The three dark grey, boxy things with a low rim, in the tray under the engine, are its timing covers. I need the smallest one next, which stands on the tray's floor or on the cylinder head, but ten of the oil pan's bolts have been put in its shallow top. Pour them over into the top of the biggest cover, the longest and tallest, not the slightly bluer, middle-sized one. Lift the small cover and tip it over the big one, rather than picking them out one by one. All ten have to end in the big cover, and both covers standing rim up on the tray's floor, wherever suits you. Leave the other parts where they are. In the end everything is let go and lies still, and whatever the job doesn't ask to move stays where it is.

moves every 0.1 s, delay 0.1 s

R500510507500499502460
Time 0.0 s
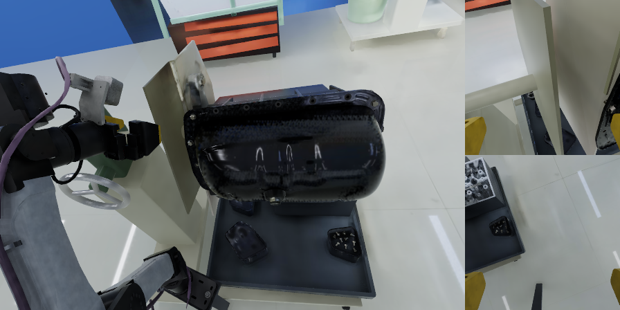C550 R607601281522587545591498458094 L436575337533555577592500461094

R501519513499498503460
R501531520499497505460
R500535526500496506465
R499537530501496506475
R499524525503497504492
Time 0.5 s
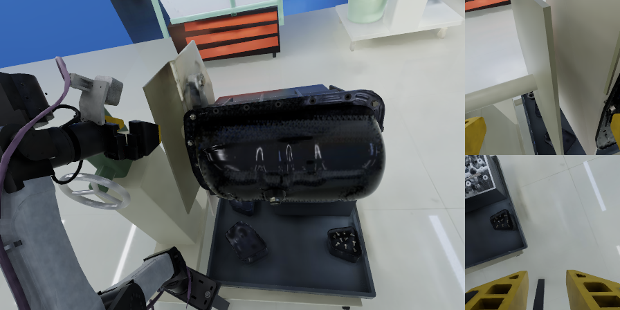C550 R607610284517589541592501460028 L436575337533555577592500461094

R499523525503498504500
R499526525504498504500
R497534527502497505500
R497528522502498505500
R497526523503498504500
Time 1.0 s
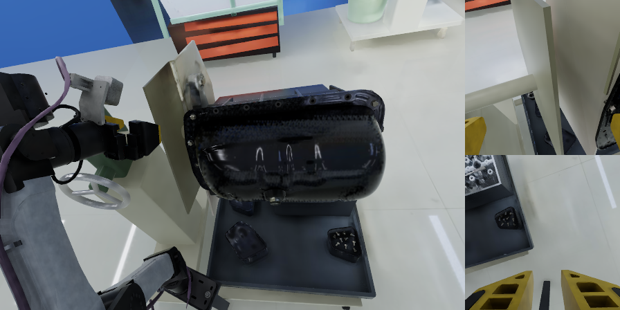C550 R607625293510591540593506464020 L436575337533555577592500461094

R497527523503498504500
R495535525502497505500
R496528521502498505500
R495529520502498505500
R494529521503498505500
